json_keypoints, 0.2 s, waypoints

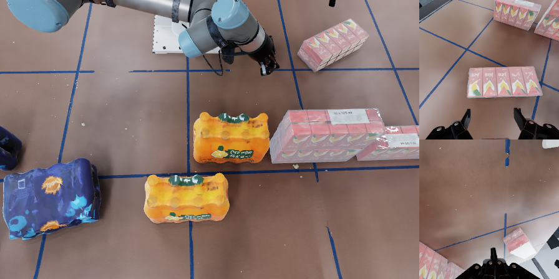R 291 274 124, -12 61 -79, -96 14 25, 0. L 23 556 145, 33 18 -93, 47 -88 0, 88. Camera 852 -4 791, -42 7 -90, 6 100 5
{"right": {"points": [305.3, 201.2, 218.6, 300.6, 272.5, 121.7, 281.5, 275.3, 126.7]}, "left": {"points": [-17.3, 534.6, 255.9, 47.8, 508.1, 144.7, -2.3, 603.3, 144.7]}}

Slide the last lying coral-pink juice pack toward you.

{"right": {"points": [305.2, 201.5, 219.1, 300.6, 272.6, 122.0, 281.4, 275.4, 127.1]}, "left": {"points": [-15.7, 534.5, 253.2, 54.1, 512.0, 144.1, -8.4, 599.1, 138.9]}}
